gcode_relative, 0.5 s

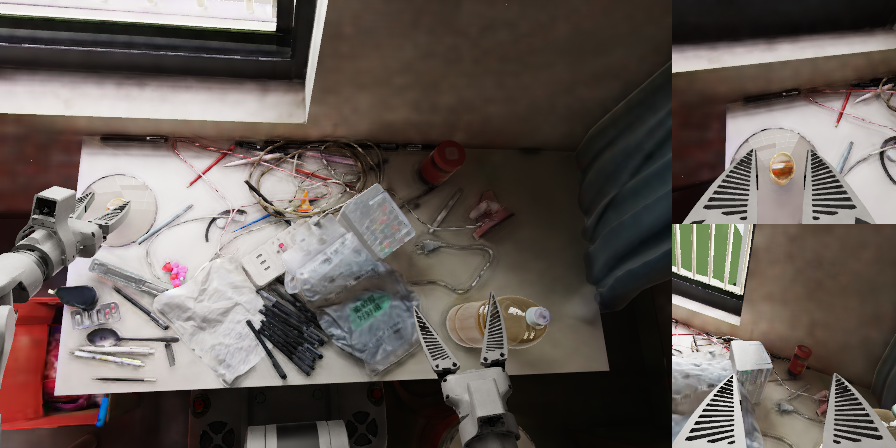R 344 -251 259, 94 2 -35, 13 -94 31, 119. L 581 379 77, 63 -19 -75, -25 -97 3, 65. Camera 300 69 1020, 24 -15 -96, -4 -99 15

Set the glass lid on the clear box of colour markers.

T2 G91 G1 X3.5 Y1.0 Z-8.8 A1.2 B0.8 C-0.1 S64.1
